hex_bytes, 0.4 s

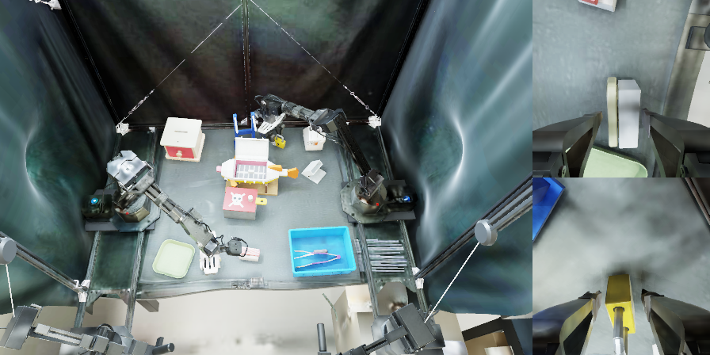R 64 1316 1020, 20 96 -18, 63 2 78, 37. L -189 1305 447, 0 100 1, 13 1 -99, 42. Camera 1340, 1 85 53, 100 -1 0

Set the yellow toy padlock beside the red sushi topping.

7AF8087A67FE81B810D6D8077FB79882A7FF80BA48
